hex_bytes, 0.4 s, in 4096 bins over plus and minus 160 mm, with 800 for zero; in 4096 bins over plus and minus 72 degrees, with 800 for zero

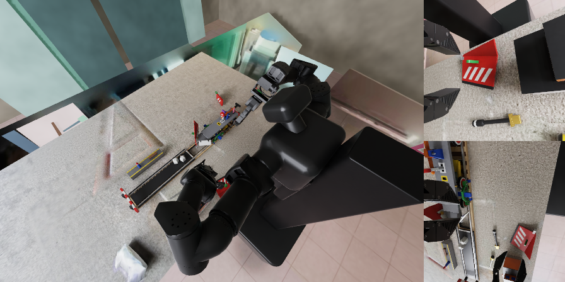R 138 731 566, -46 87 -18, -52 -43 -74, 26. L 33 894 295, 49 85 20, -57 13 81, 62. Camera 996, -1 85 52, 100 1 0

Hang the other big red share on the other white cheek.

800800800800800800BE98137379018458288456D2
